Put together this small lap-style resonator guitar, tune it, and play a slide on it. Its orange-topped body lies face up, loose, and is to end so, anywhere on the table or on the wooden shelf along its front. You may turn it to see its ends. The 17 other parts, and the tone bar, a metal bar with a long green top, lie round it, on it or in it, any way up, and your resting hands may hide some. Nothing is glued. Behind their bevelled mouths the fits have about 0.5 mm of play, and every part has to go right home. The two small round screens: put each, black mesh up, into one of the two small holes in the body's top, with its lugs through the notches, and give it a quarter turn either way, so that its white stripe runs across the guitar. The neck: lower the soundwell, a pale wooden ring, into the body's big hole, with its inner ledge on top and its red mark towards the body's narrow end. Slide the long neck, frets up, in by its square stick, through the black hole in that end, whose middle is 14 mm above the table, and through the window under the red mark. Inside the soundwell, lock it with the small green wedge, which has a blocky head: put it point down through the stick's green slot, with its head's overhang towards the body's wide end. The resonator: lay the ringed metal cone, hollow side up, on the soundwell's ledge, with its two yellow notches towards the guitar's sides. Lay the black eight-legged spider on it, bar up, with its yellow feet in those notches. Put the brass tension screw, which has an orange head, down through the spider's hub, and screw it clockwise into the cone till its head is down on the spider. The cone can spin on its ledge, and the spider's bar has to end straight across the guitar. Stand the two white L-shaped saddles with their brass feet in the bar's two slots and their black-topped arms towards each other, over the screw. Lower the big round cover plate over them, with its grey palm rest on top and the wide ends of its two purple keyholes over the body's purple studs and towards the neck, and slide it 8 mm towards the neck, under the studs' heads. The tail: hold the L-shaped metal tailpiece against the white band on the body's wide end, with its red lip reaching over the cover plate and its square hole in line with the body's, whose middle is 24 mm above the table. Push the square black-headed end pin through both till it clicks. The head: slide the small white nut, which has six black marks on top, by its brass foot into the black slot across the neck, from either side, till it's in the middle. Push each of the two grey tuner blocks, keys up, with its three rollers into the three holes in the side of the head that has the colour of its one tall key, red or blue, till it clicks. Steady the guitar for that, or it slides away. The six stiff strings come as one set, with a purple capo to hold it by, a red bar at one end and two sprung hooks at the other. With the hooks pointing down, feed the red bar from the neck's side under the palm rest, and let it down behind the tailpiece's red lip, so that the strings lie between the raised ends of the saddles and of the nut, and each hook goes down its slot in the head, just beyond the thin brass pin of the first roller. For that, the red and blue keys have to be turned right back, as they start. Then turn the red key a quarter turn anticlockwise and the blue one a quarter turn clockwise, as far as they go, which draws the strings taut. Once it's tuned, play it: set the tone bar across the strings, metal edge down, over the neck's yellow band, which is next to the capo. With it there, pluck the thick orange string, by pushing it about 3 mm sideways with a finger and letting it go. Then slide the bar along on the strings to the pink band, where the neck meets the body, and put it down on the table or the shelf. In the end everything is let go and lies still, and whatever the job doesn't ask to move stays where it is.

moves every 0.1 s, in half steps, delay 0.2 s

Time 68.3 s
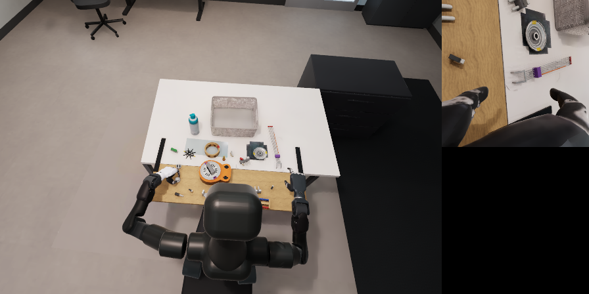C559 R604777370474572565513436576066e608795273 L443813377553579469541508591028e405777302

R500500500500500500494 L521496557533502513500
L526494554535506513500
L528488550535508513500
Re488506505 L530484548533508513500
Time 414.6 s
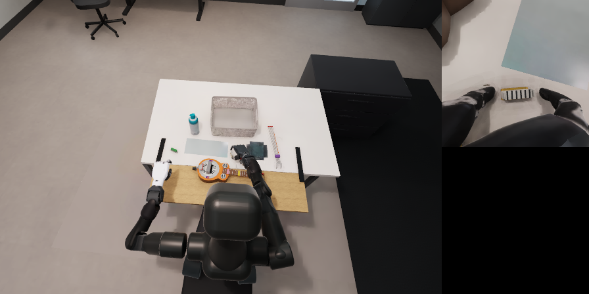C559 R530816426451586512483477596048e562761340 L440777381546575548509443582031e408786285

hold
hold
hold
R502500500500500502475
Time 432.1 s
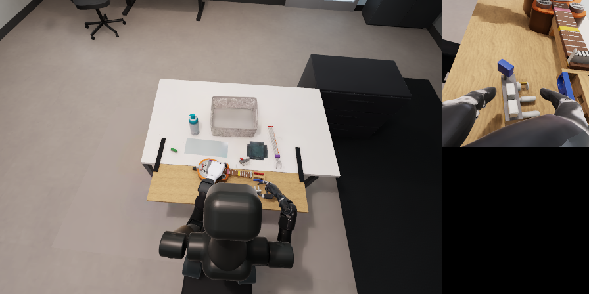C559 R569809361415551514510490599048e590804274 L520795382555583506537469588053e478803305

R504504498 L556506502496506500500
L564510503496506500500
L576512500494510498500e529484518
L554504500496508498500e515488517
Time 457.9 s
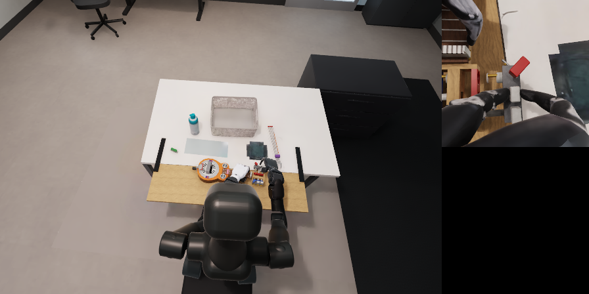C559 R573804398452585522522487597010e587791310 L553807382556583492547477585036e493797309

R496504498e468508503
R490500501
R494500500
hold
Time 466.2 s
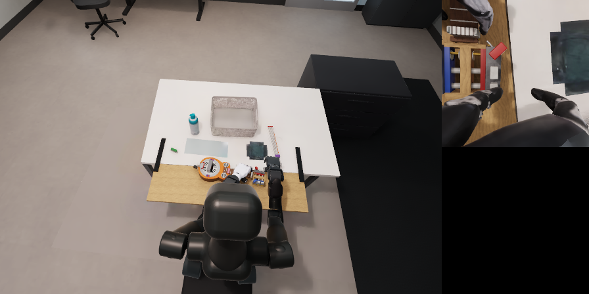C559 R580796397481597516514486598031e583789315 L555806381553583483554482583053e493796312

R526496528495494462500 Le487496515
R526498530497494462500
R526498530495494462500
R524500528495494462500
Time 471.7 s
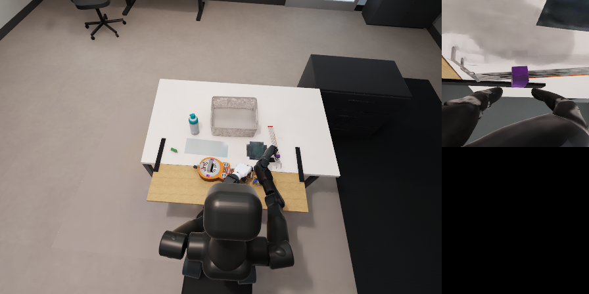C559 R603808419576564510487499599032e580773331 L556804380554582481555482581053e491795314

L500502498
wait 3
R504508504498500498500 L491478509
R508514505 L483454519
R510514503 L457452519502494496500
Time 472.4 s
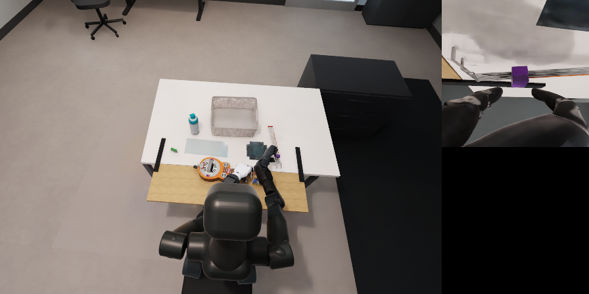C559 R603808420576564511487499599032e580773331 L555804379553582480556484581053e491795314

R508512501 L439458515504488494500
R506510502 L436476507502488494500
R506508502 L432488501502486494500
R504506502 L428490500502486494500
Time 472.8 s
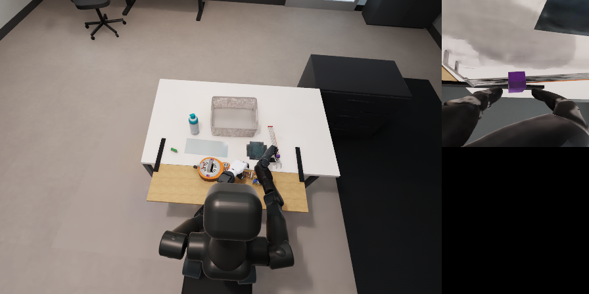C559 R604811421577564511487500599032e579772332 L546795382557581484551481584053e487796316

R504506502 L424490500502484496500
R502506500 L422490500502484496500e478518474
R504504500 L424488498504486496500e482518473
R504504500 L426490498504486496500
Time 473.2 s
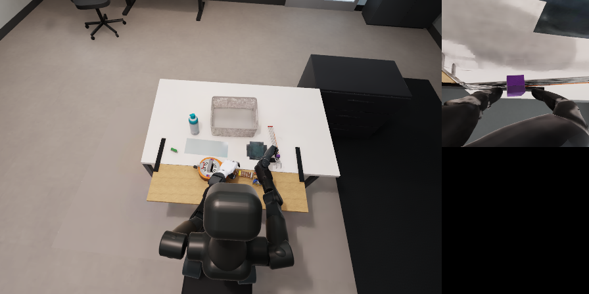C559 R605812421577563510487500599032e578771333 L532793382561578491542478588053e481799313

R502504500 L424490498506486496500
L422490500506486498500
L422492500506484498500
L424490498506486500500e482510479
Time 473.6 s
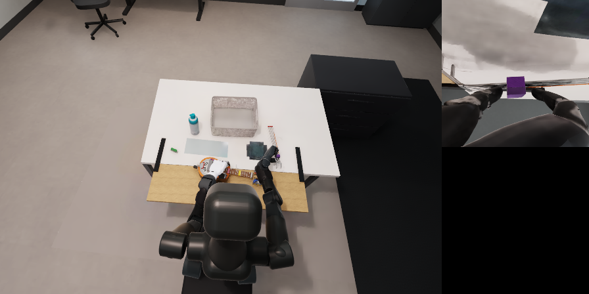C559 R605812421577563510487500599032e577771333 L517790382564577500532474591053e476802309

L424490498506486500500e484510481
L426488498506486500500
L426488498508488501500
L424488500510488501500
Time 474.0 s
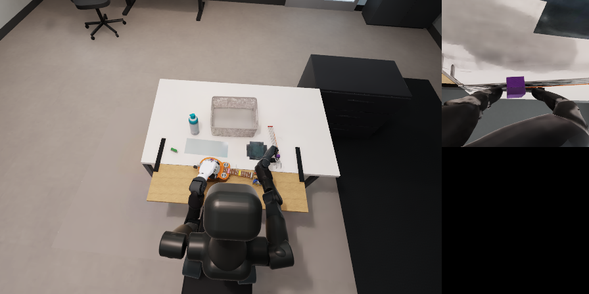C559 R605812421576564510487500599032e577771333 L503788382564576509523469592053e471804306

L422488500510488503500
L422488498510488505500e471506486
L422488498510488505500e471504486
L426488500510488503500
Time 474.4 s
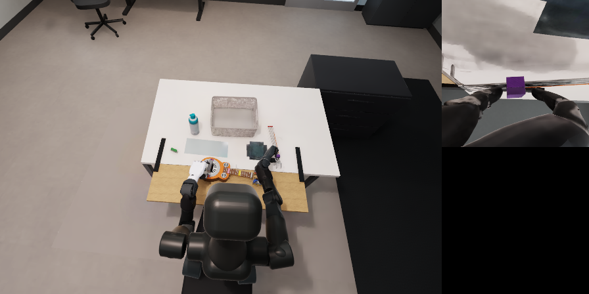C559 R605812421576564510487500599032e577771333 L489785381562576519517464592053e463805303

Re496508494 L424488500510490505500
Re496510494 L422488498510490505500
R498506498 L420488498511490507500
L422490498511490507500
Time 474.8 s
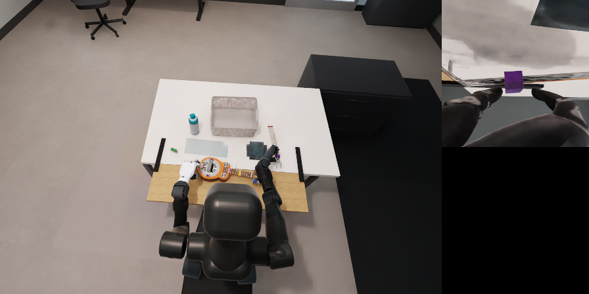C559 R606811422577563511487499599032e577771333 L475783381559575528511458590053e456805300

L422488498511490509500
L422490498509492509500
L422490498511494509500
L426490500511494509500
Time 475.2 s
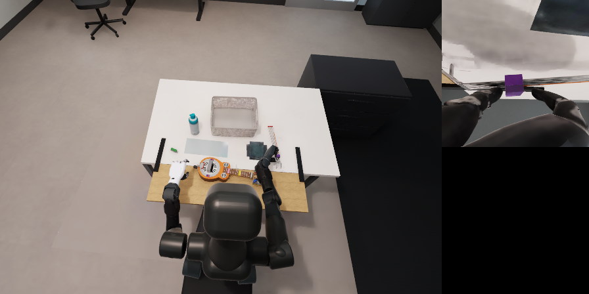C559 R606811421576564510487499599032e576771333 L460780381554575537508451587053e447805297

L436496499507492507500
L452498498504494506500
L464498499504498506500
L468498499504498506500
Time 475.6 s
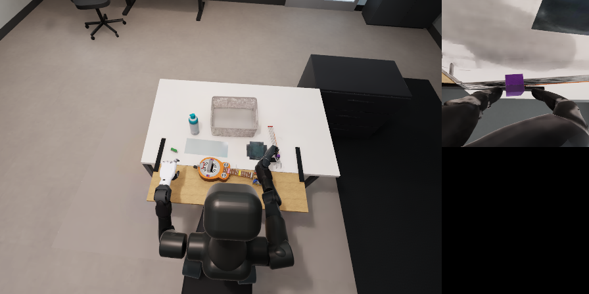C559 R606811421576564510487499599032e576771333 L449778381549575544507446584053e439804294

L472498500
L476498500
L480498500502500504500
L482496499
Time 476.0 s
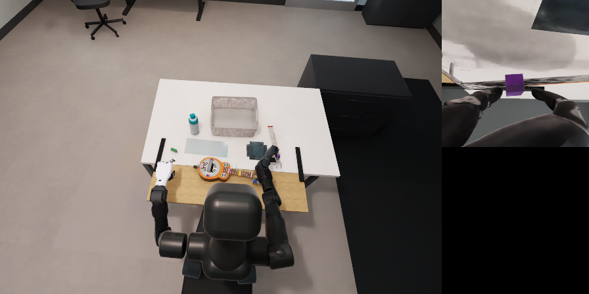C559 R606811421576564510487499599032e576771333 L444777381547575546508445583053e436803292

L484498499502498502500
L482498501
L486500501502500502500
L492500501
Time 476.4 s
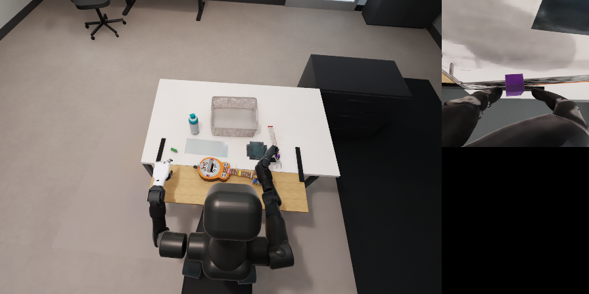C559 R606811421576564510487499599032e576771333 L441777381546575547508444582053e434802292

hold
hold
hold
R500500498
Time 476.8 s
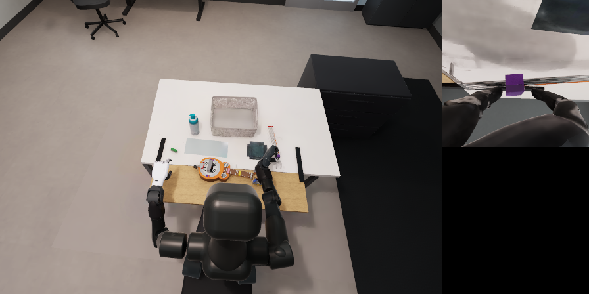C559 R606811421576564510487499599032e576771333 L440777381545575548508443582053e433802291

R500502498
R502504498
R502502496
R500500498
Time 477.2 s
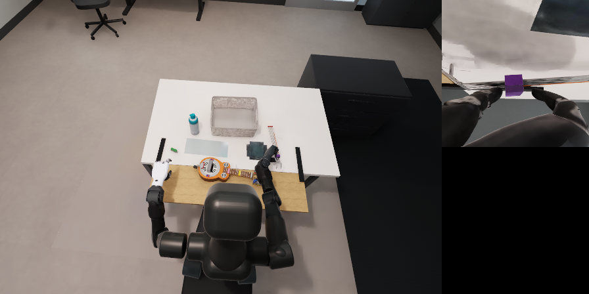C559 R605812421576564511487499599032e576772333 L440777381545575548509443582053e433802291

R500502498
hold
hold
hold
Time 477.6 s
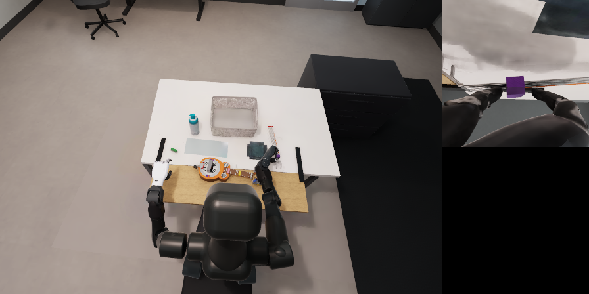C559 R605812421576564511487499599032e576772333 L440777381545575548509443582054e434802291

hold
R502500498500500500472 L528506496502506504500
R500500496500500500472 L556514494505512508500
R502502496500500500492 L573522490507516507500
R502502498498500500494 L579520490507516507500
R502502498498500500494 L577522490505514508500
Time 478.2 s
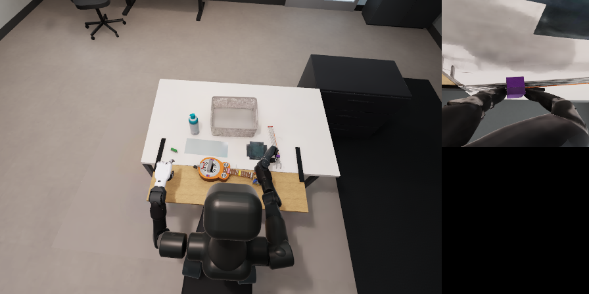C559 R605812421576564511487499599017e577773332 L447779380545576548516441579054e436804290

R502500498500500500494 L577520490507516507500e509506481
L577518490507516507500e500502480
L575522488505516510500
L552514492502512506500
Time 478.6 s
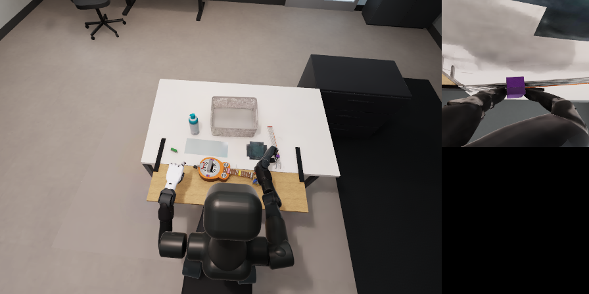C559 R605812421576564511486499599017e577773332 L462783378545576547528438574054e441806287

L554514492502512504500
L561516491505512508500e504502494
L577520490505516508500e502502496
L554516492502512506500
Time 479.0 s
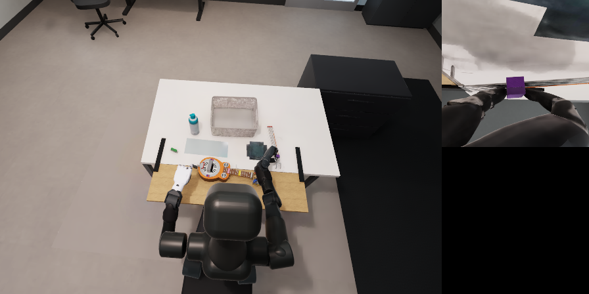C559 R605812421576564511486499599018e577773332 L473785377545577546537437569054e442806285

L550514494504510506500
L562516493507512507500
L579520488505518508500e508502505
L556514492502512504500e495498508
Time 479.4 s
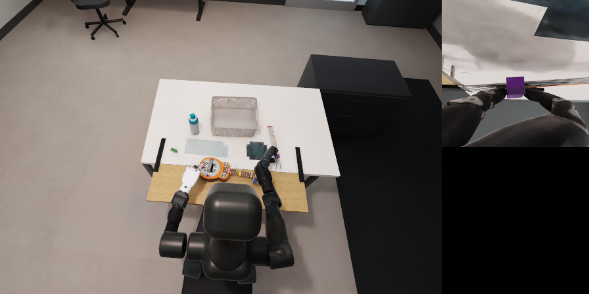C559 R605812421576564511486499599018e577773332 L484788376544577545546437563054e443807285

L552514494502510506500
L560514495507512507500
L576516492507516507500
L554510494504512506500
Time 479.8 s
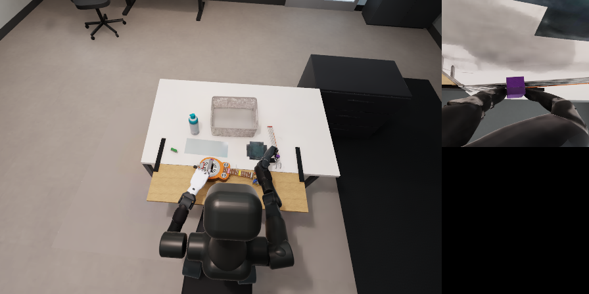C559 R605812421576564511486499599018e577773332 L495792374544578543554438557054e445807285

L554508494504512506500e502498520
L564510495507514507500e504498524
L578514494507516509500
L552508498506510506500
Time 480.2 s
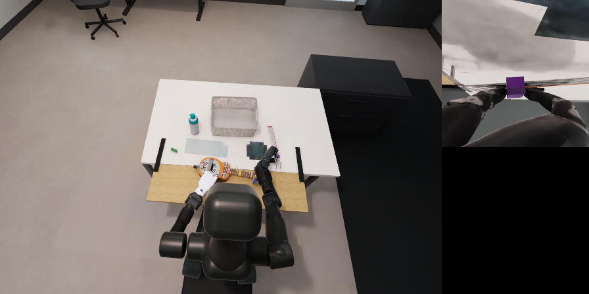C559 R605812421576564511486499599018e577773332 L507795372544579542562439549054e448807288

L556506496506512504500
L564512495507514507500
L576516492507516509500e518496531
L556506494504510506500e510496527
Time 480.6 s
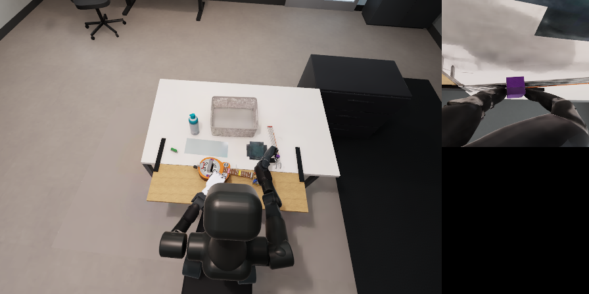C559 R605812421576564511486499599018e577773332 L517798371544580542569441542054e451807291

L554506496504510506500
L564510495507514507500
L578512492509516507500
L552506494506510506500
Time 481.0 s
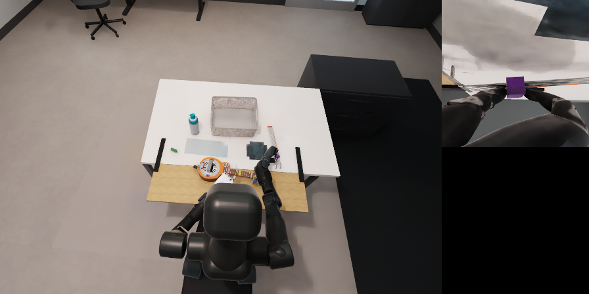C559 R605812421576564511486499599018e577773332 L529801370543581540575443534054e455807295

L554506494504510506500
Re492506497 L562508495506512506500
Re492506497 L564510495506514506500e525490532
R494504500 L554510496504512506500e518490531
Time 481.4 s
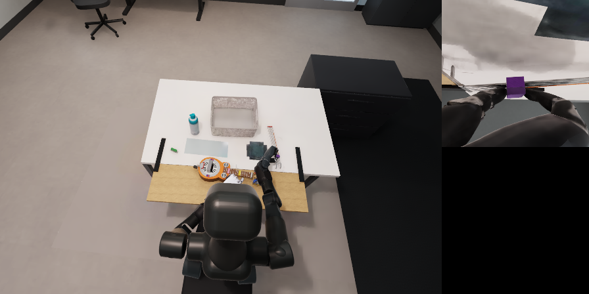C559 R606812420577563511487499599018e577773332 L539804369543581541580445526054e460806299

R494500502 L540510503504508506500
R496500502 L531508506504506504500
R496498502 L526504502504504502500
R496498502 L518502503
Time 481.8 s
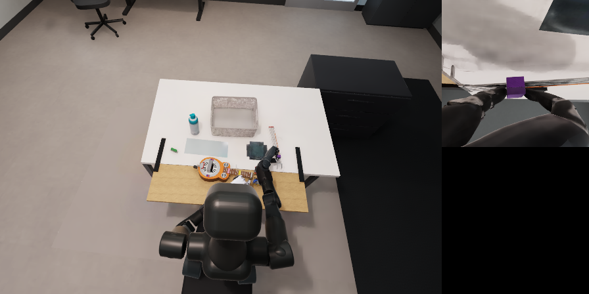C559 R606812420577563511487499599018e577774331 L548807368542582539583448519054e464805303

L510502505
L505504510
L503506514
L503506514
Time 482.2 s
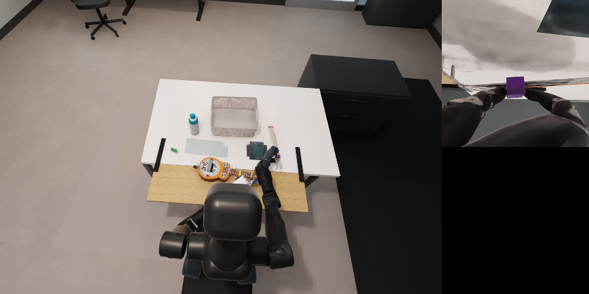C559 R606812420576564511487499599018e576774331 L550808369543582539584448518054e465805304

L503506514
L501502510
L500498506
L502494504
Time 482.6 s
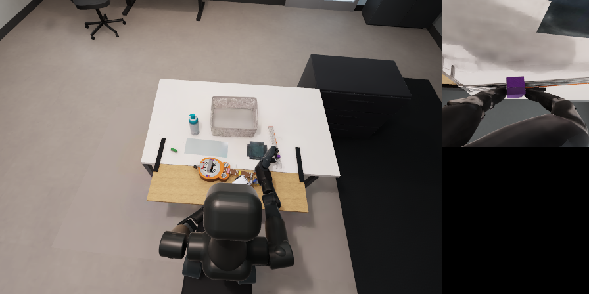C559 R606812420576564511487499599018e576774331 L550811370542582539584448517054e466804305

L502494504
L502494504
L500496502
hold
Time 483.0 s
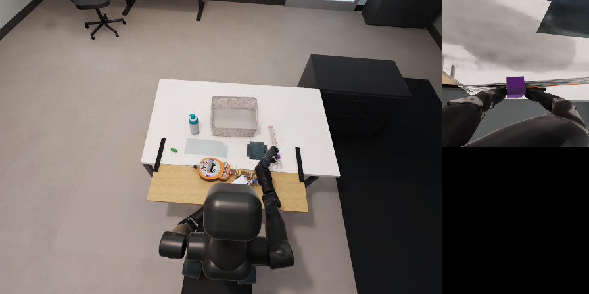C559 R606812420576564511487499599018e576774331 L550810371542581540584448517054e466804305

hold
R500496498 L500498504
R502494498 L500498506
R504488498 L503498508
R504482496 L502500506
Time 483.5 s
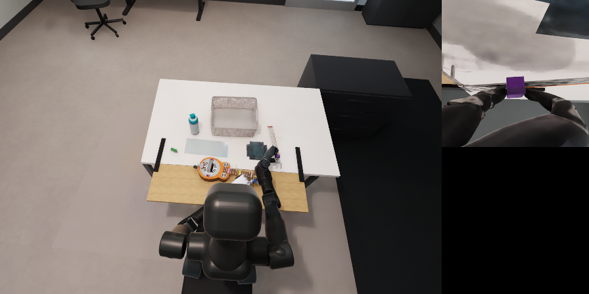C559 R605812420576564511486499599018e576774331 L550810371542581540584448517054e466804306

R504480496 L502500504
R506480496
R508484497 L500500502
R506484498 L500500502
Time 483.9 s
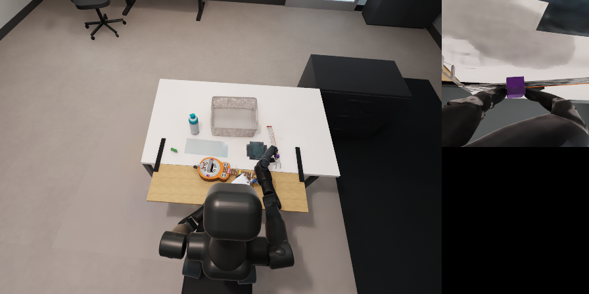C559 R604809420576564511486499599018e577776330 L550810372542581540584448517054e466804307

R506482496 L502500504
R506484498
R506488500
R506494500
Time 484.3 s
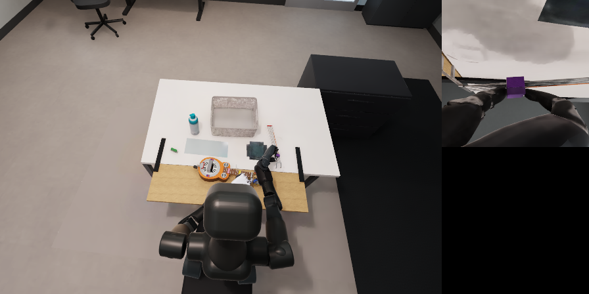C559 R603807419576564511486499599018e578776329 L551810373542581540584448517054e467804307

R506496500
R508496497
R508496497
R506496500
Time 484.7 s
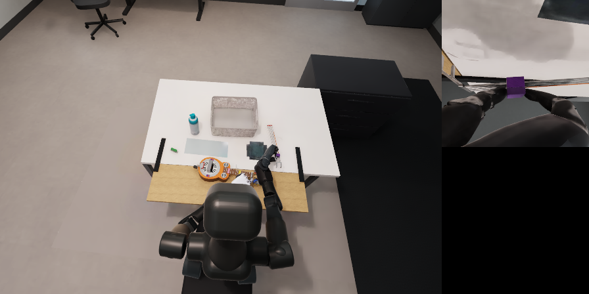C559 R603806419576564511486499599018e579776329 L551810373542581540584448517054e467803307

R504498500
hold
hold
hold
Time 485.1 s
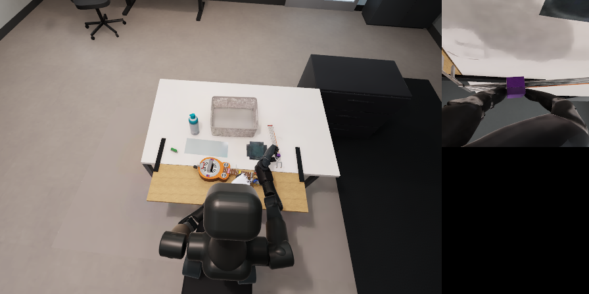C559 R604806419576564511486500599018e579776329 L551810373542581540584448517054e467803307

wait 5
L500500502
hold
hold
hold
hold
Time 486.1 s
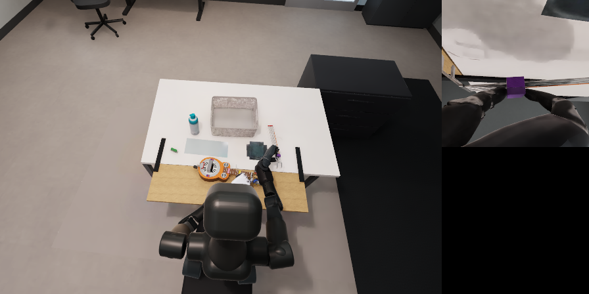C559 R604806419576564511487500599018e581777328 L551810373542581540584448517054e467803307

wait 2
R507476507506490498490 L498502496
R513454517512482497490 L495504490
R524436518516476495490 L478494480
R523428514517474493490 L466484473498498500500
R519452507511484493490 L472492478
R512468501507486493490 L459492491498494496500
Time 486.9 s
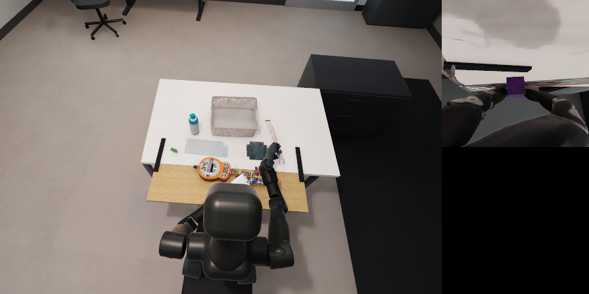C559 R605795423574560529470490595018e587777326 L548807371542581541583447518054e464804306

R500470500506480496490 L438486499494488494500
R500462500508478495490e553488482 L424484504494484494500
R502464496507480493490e555486482 L424484504493484493500
R502462494507480491490 L424486504493484491500
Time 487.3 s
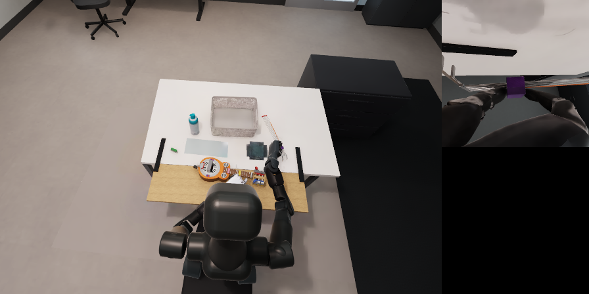C559 R605789423571557541458487590018e595777322 L538804370543581541580445524054e458805301

R498464494507478493490 L420484506493482493500
R500480496506486496490 L446492504496488496500
R495486490504486496490 L448490504496488494500
R485488487502480496490e543482483 L436486503493486493500
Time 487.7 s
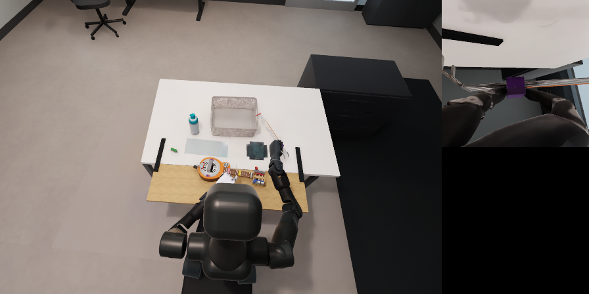C559 R604782423567551554446484582018e604775319 L525801372543580542574442534054e451806297

R483484483502478494490e549474482 L424482506493484493500
R499482490503488492490 L446490504496488496500
R495484488504488496490 L448490504496488496500
R480488481502480498490 L436486503493486493500
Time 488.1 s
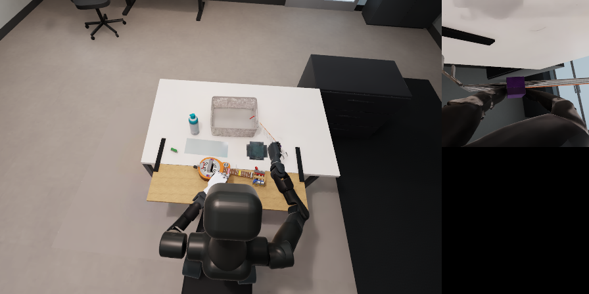C559 R600781420561550562435487575018e610772316 L514798373543579543568440543054e446806293

R476490476500476496490e540478479 L422482506493484493500
R491494485500486496490e533476487 L446490504496488496500
R495496482500488494490 L448490504496488496500
R482496475500482496490 L438486503493486493500
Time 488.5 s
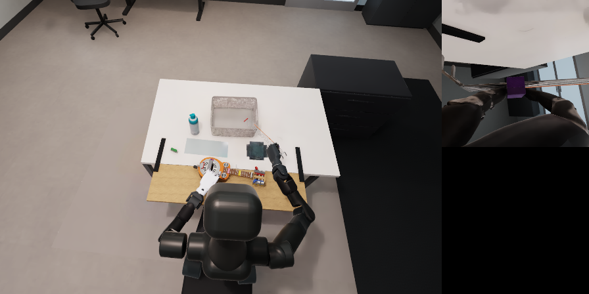C559 R595780416553549569425488565018e615770313 L503795374544579543560439551054e441805291

R472496470500476498490 L422482508495484492500
R486500479498486498490 L446490504496488496500
R488506475496488496490e527476486 L448490504496488496500
R477508466496482498490e533470483 L440484503493486493500
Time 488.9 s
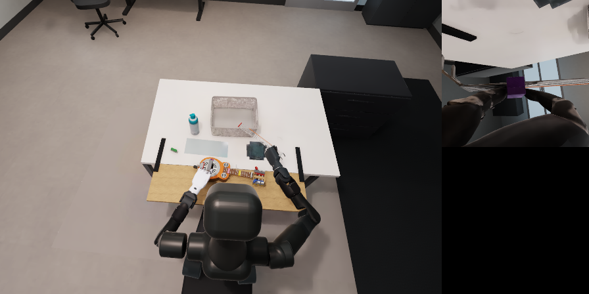C559 R591778412544548576418488555018e620767310 L491792375544578544552438558054e437804289

R477504462498478496490 L424482506493484493500
R490496479500486498490 L448488504498490496500
R488504473498486498490 L446490504496488496500
R477512462494482498490 L438486503493486493500
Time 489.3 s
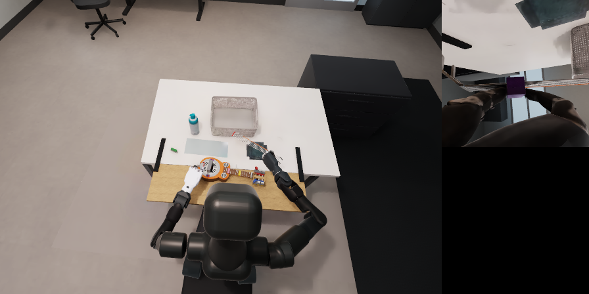C559 R586781405535550579411492545018e625764306 L481788377545577545544437564054e432802287

R472516452492478499490 L424480506493482493500
R485512469496486498490e519478486 L448488504496488496500e495498492
R487512467496488498490e521476486 L448488504496490496500e499500492
R480514455494482498490 L440484503493488493500
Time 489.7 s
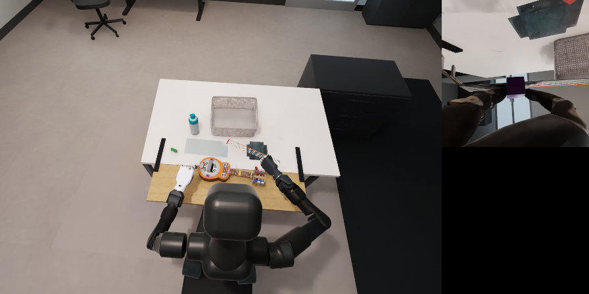C559 R581784398525554581406494533018e628761303 L469785378545577546534438570054e429801286

R472510448494478500490 L426480506493482493500
R487508467496488500490 L448486504498488498500
R489514465494488500490 L450486504498490496500
R480520453490484501490 L440486503493488493500e494496502
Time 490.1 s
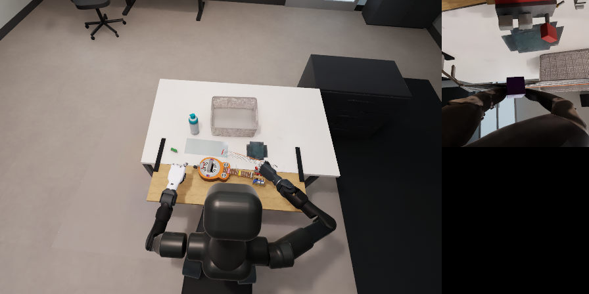C559 R576786390516557581403495522018e632758300 L458782379545576547525439575054e427800285

R478522448490482501490e515480485 L424482506494482494500e494496504
R489514469494490500490e511480493 L452486506496488496500
R493516487 L462490505496492496500
R490516497502498502490 L460490505496492494500
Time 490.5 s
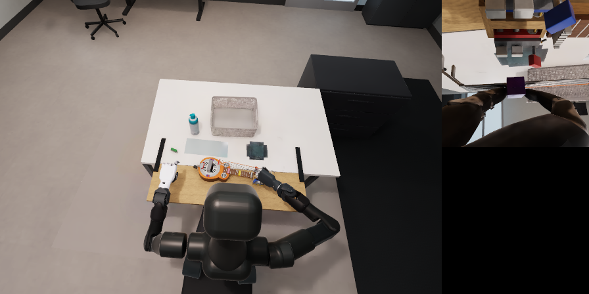C559 R573791380507563577401496512018e634757297 L448780379545576547516441579054e425799286

R484522495 L454488506496490496500e501500508
R484522495498496502490 L464492503498492498500e509502509
R488518497 L474492504500494498500
R486508503 L488498501
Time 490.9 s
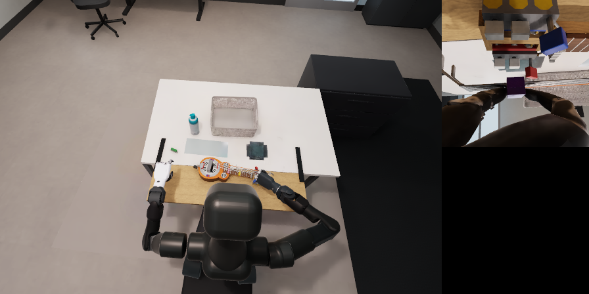C559 R571794379505563578401496510018e633757297 L440777380544576548509443581054e424798287

R484504505
R482502505
R482502505 Le512506505
R482502505 Le515508507
